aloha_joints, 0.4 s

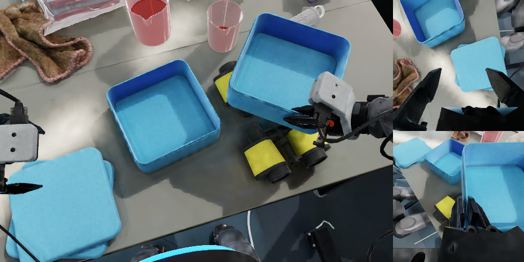R joints -4 -79 -7 -5 49 27 58, 282 -224 132, 46 64 -62, 81 -58 0, 5. L joints -105 83 -106 16 -44 -11 -75, 297 205 154, 5 -43 -90, -98 16 -13, 81. Camera 87 -9 667, 36 -8 -93, -23 -97 0
[-1.840, 1.442, -1.849, 0.279, -0.761, -0.190, -1.304, 0.99, -0.070, -1.386, -0.130, -0.081, 0.849, 0.466, 1.008, 0.06]

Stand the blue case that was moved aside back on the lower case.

[-1.840, 1.442, -1.849, 0.279, -0.762, -0.190, -1.304, 1.00, -0.330, -1.344, 0.112, -0.186, 0.812, 0.503, 1.033, 0.00]
